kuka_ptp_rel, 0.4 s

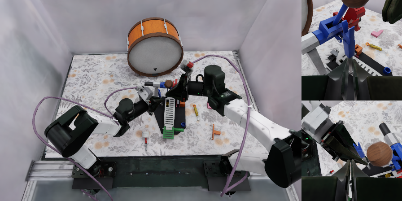R joints 24 73 49 6 -48 6, 275 -41 240, 28 93 -22, 89 -34 -31, 0. L joints -42 94 27 67 13 -4, 296 -8 151, 58 -81 0, -81 -58 7, 7. Camera -126 23 853, 51 2 -86, 0 -100 -2

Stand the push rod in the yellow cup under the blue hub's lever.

R: PTP_REL {A1 -2.57, A2 5.29, A3 3.58, A4 -0.03, A5 -6.50, A6 -0.68}
L: PTP_REL {A1 -1.20, A2 4.05, A3 1.26, A4 2.33, A5 -3.87, A6 2.72}
L: GRIP(0.0)
